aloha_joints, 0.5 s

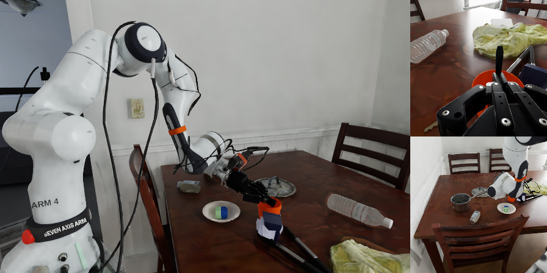R joints 15 38 -24 -122 -90 129 -22, 536 -279 92, 15 -93 -34, -99 -17 1, 6. Camera -110 -617 494, 69 69 -23, 70 -71 -3
[0.260, 0.667, -0.410, -2.135, -1.568, 2.255, -0.376, 0.07]

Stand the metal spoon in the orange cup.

[0.264, 0.663, -0.412, -2.134, -1.571, 2.244, -0.367, 0.00]
